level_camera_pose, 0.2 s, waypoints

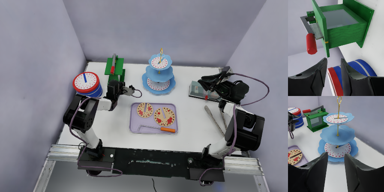R 334 647 561, -75 -12 65, 66 0 75, 31. L -191 793 654, 7 36 93, -2 93 -35, 26. Camera 921, 1 83 56, 100 -1 0
R583662390425488565566500575031 L452698413507536593498593465026

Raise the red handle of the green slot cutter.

R583662390425488565566499575031 L450703415502538593499593462026
